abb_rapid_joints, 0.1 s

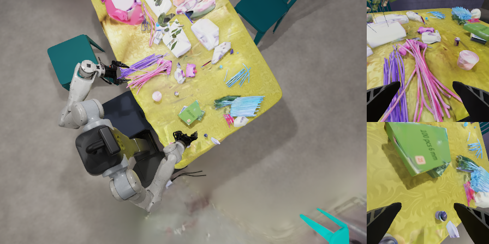R joints -92 -57 71 -127 -49 41 60, 410 -136 86, 62 22 -75, 78 -24 58, 82. L joints 131 -75 -151 -121 -9 30 -72, 244 408 131, 74 -32 -59, -37 -93 3, 82. Camera 324 -162 1429, 6 9 -99, 87 -49 1
T_ROB_R: MoveAbsJ [-92.0,-56.6,70.8,-127.0,-49.3,40.7,59.7], vmax, fine, tool0;
T_ROB_R: g_MoveTo 82.4;
T_ROB_L: MoveAbsJ [131.4,-75.2,-150.8,-121.4,-9.3,29.5,-72.2], vmax, fine, tool0;
T_ROB_L: g_MoveTo 82.4;

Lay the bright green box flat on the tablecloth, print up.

T_ROB_R: MoveAbsJ [-87.1,-56.1,59.8,-126.5,-57.1,39.5,58.8], vmax, fine, tool0;
